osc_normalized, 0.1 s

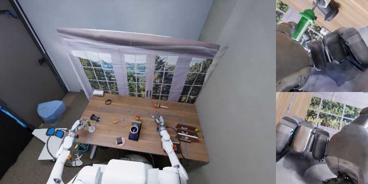R 638 -197 163, 45 89 10, -82 36 45, 95, tips -59 -116 225, -58 -230 224, -17 -148 123, 4 -150 118, 19 -160 112. L 496 482 172, 52 -66 -54, 73 67 -11, 15, tips -64 149 221, -66 174 223, -34 144 124, -13 145 122, 3 152 113. Camera -98 -29 1280, 69 1 -72, 5 -100 4

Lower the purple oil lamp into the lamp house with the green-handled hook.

[0.000, 0.000, 0.000, 0.000, 0.000, 0.000, -1.00, 0.000, 0.000, 0.000, 0.000, 0.000, 0.000, 0.000, 0.000, 0.000, 0.000, 0.000, 0.000, 0.000, 0.000, 0.000, -0.001, 0.000, -0.040, 0.000, 0.000, 0.000, 1.00, 0.000, 0.000, 0.000, 0.000, 0.000, 0.000, 0.000, 0.000, 0.000, 0.000, 0.000, 0.000, 0.000, 0.000, 0.000]
